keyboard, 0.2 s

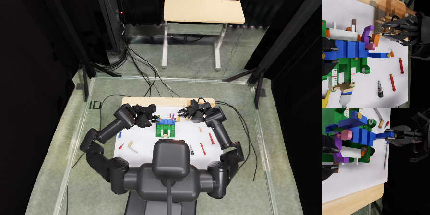R 143 1186 563, -87 49 4, 2 -3 100, 17. L -15 1163 498, 71 71 -2, -2 0 -100, 12. Camera 1337, 1 89 46, 100 -1 0

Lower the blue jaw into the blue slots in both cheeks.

R> x1 L> f2 w2 x12
